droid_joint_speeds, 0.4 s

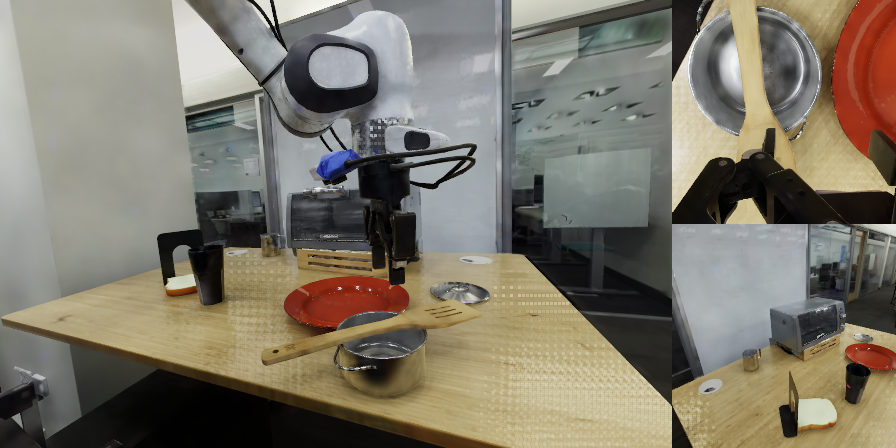R joints -15 21 -22 -118 14 138 4, 479 -348 116, 1 2 -100, 78 63 2, 70. Camera 86 -478 250, 87 47 -13, 47 -88 -7

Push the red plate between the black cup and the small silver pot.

[0.01, 0.38, 0.06, 0.52, 0.07, -0.12, 0.31, 0.01]
